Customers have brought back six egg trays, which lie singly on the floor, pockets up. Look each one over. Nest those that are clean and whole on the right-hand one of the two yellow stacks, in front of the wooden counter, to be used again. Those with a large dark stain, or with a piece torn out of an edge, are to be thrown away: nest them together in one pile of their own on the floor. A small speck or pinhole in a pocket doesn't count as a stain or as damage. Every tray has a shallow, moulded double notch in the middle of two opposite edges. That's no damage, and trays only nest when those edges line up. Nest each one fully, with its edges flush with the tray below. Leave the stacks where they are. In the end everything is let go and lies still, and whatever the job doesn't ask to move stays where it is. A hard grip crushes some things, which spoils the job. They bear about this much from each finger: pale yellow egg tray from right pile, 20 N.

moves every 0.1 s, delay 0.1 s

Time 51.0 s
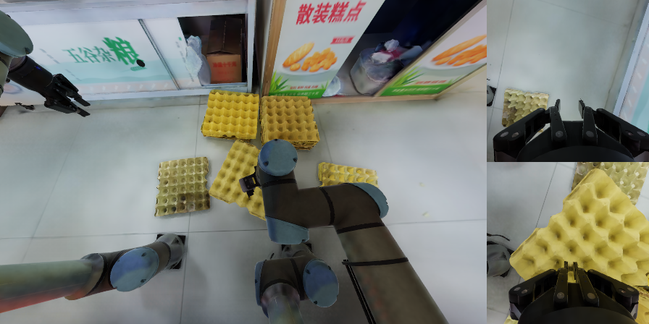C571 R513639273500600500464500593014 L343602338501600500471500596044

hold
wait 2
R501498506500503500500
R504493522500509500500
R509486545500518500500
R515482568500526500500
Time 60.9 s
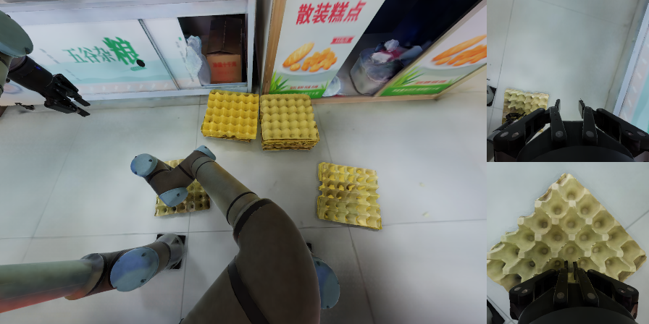C571 R415680282500600501562500579013 L343602338501600500471500596044

R500491499
R500486500
R500484501
R500489501
R500494500
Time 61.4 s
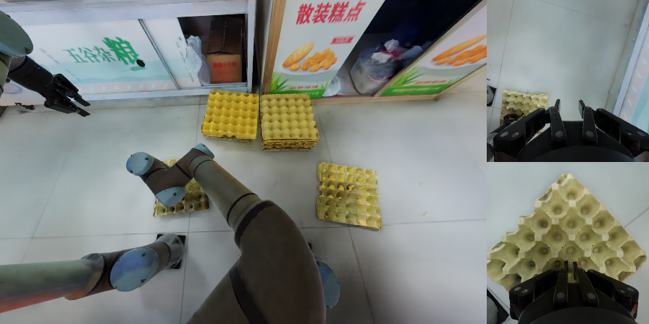C571 R415675281501600500562499579013 L343602338501600500471500596044

R500498500
R500498500
hold
hold
hold
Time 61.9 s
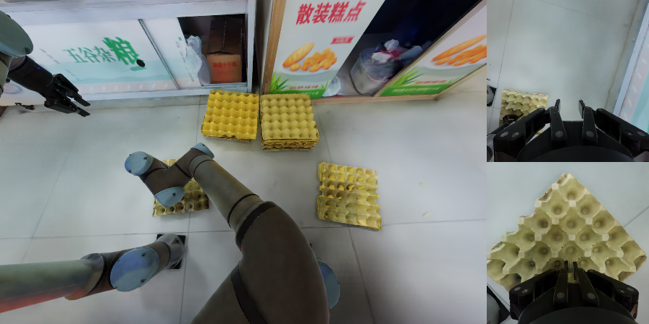C571 R416675281501600501562499579013 L343602338501600500471500596044

hold
R507497503
R526489511
R554479520
R583470525
R606467522
R622467514
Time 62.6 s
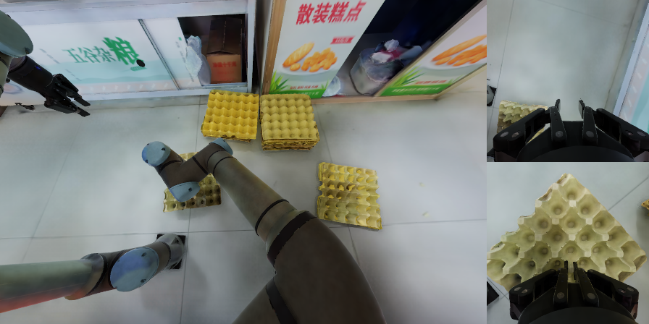C571 R447664290501600501562499579013 L343602338501600500471500596044

R631472500500499500490
R631480485
R623490470
R611499458
R594507452500499500490
